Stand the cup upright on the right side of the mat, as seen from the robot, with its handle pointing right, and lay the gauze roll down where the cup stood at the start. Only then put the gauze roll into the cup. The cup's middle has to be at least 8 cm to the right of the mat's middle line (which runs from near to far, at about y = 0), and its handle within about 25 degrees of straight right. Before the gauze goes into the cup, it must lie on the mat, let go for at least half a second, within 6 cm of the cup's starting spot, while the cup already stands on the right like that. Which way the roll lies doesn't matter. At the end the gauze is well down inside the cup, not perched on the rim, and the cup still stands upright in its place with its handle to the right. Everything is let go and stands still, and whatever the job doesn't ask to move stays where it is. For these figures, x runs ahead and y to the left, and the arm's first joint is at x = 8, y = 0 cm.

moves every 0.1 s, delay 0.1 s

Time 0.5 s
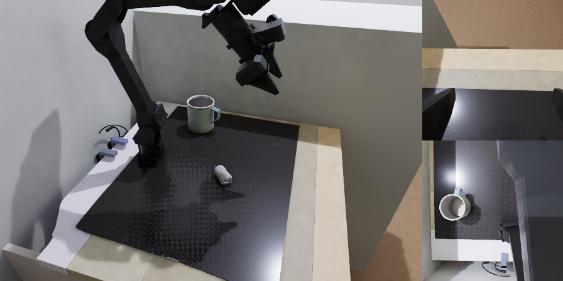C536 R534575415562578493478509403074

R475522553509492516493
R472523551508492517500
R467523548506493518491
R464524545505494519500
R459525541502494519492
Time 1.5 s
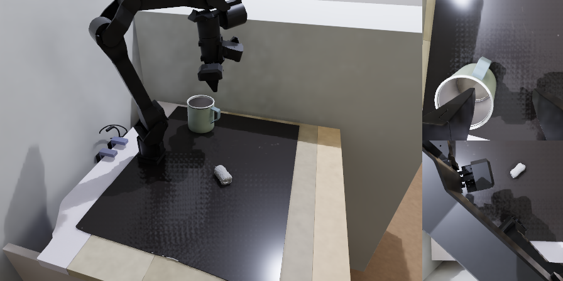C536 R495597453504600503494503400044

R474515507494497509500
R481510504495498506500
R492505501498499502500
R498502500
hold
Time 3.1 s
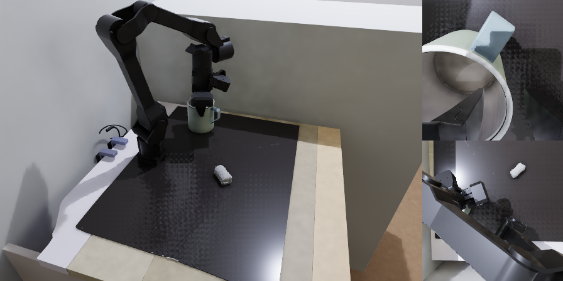C536 R490621456498600498505498400024

R500502500500500500469
R500500500500500500484
hold
hold
hold
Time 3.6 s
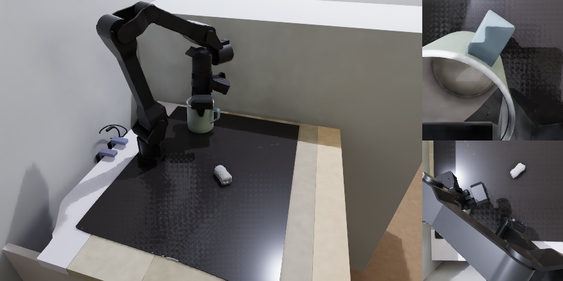C536 R490622456497600498505498400003

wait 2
R500496500
R500492500
R501484500
R500478500
R500479500
R500482500
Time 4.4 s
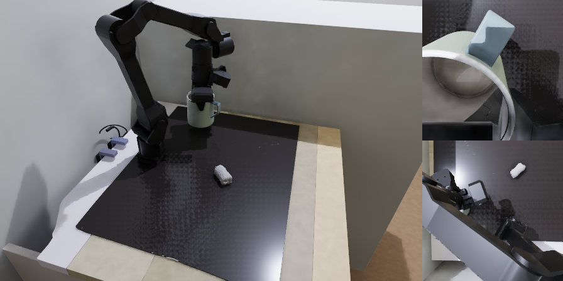C536 R490614456497600498505498400003

R500490500
R500496500
hold
hold
R504493497500502500497
R508485495500503500497
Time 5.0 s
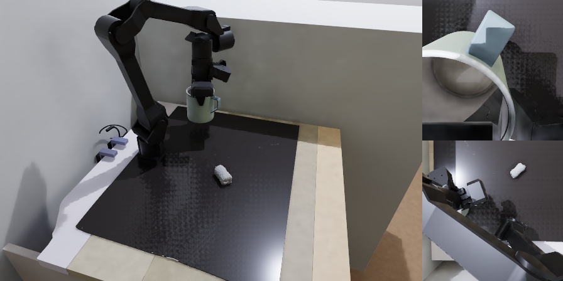C536 R491610456498600498503498400003

R521488482500511500497
R531495470500516500497
R536500454500522500497
R537500447500524500497
R530500439500525500497
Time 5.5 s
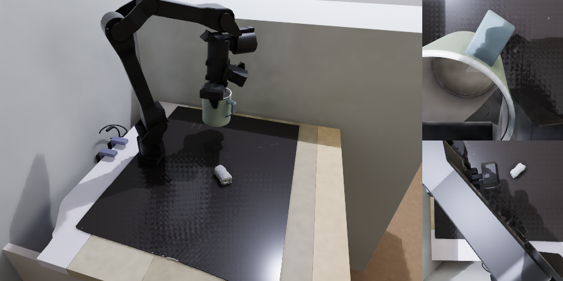C536 R504608439496600499474498403003

R524500436500525500497
R514500432500524500497
R507500432500524500497
R497500432500523500497
R491500432500523500497
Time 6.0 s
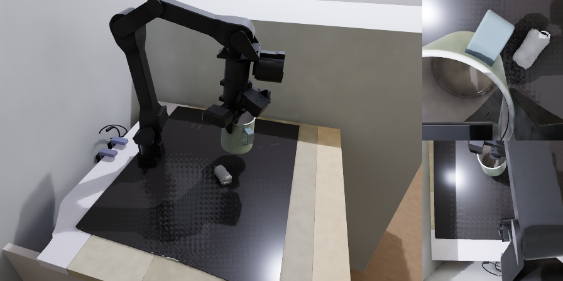C536 R510608406496600501437499423003

R481499434500522500497
R475500436500522500497
R467500440500521499497
R461500443500521500497
R456501449500520500497
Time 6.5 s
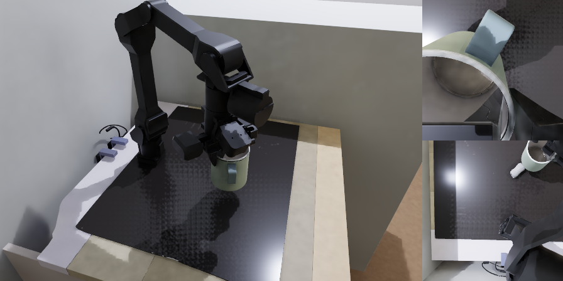C536 R496608375497600503412499452003

R454503455500520500497
R462515469500515500497
R471525479500510500497
R485527490500505500497
R494524496
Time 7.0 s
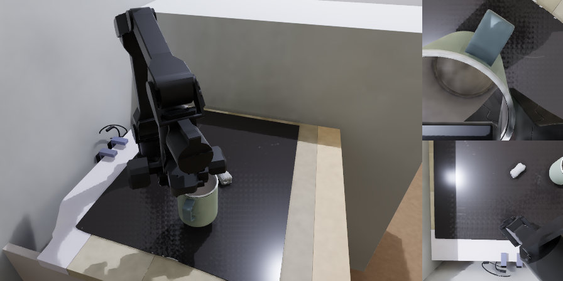C536 R479617361498600504403499474003

R499518500
R500514501
R500507500
R500503500
hold
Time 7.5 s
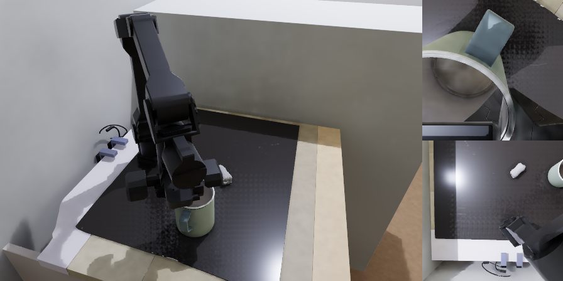C536 R479621361498600503403499474003

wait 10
R500502501501500500521
R500502501501500500521
R500502500500500500518
hold
hold
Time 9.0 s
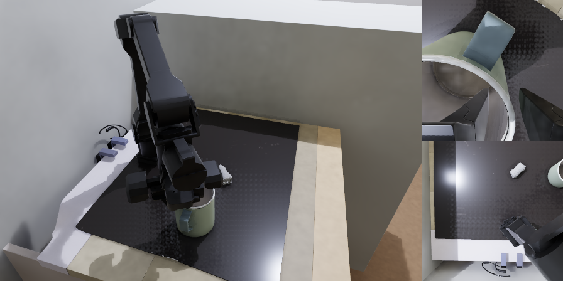C536 R479622361498600504403499474023

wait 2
R500489500
R500479500
R503465501500500500509
R506458504500499500509
R524469520500497500509
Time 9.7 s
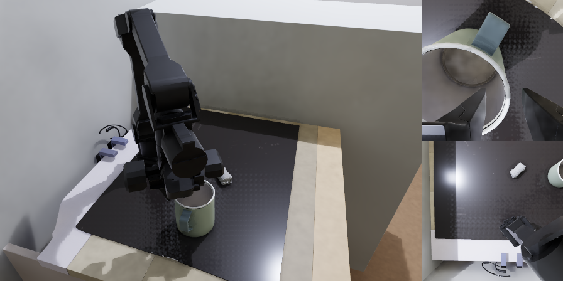C536 R482609362498600504404499473034

R539485535500495500500
R544497547500494500508
R539501551500495500505
R533503556500494500508
R528504558500494500505
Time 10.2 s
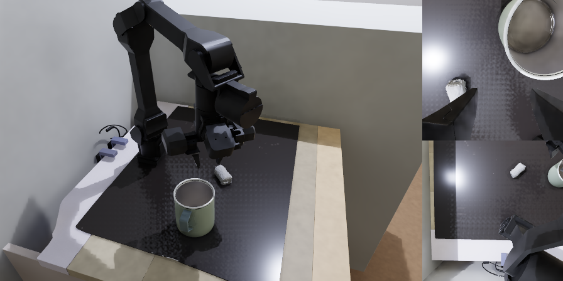C536 R501607386497600502407498463045

R518510551500495500507
R512516544500496500500
R506518525
R502517512
R500510502
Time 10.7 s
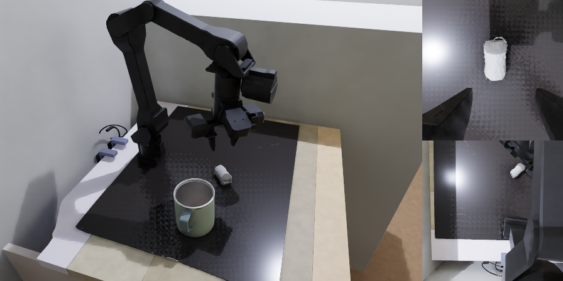C536 R505614401497600502409498459050

R500504501
hold
hold
R502509497
R504518495
R506531493
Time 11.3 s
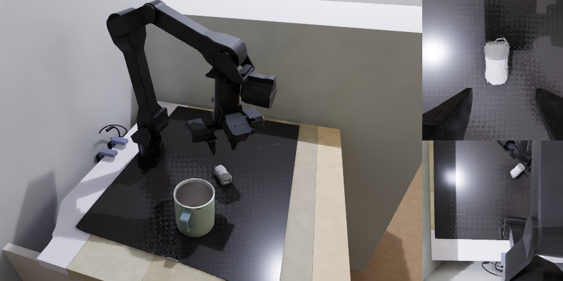C536 R506619400497600502409498459050

R507539492
R505539494
R502534497500501500500
R500525499
R500518500
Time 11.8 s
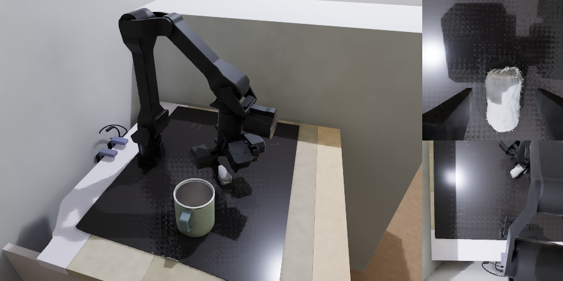C536 R507634398497600502409498460050

R500509500500500500478
R499503500501500501478
R500500500500500500491
hold
hold
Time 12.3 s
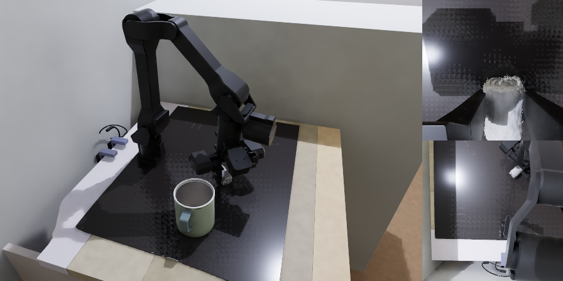C536 R507636398497600502408498460028

hold
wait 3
R499497500
R500492500
R501483500
R501477500
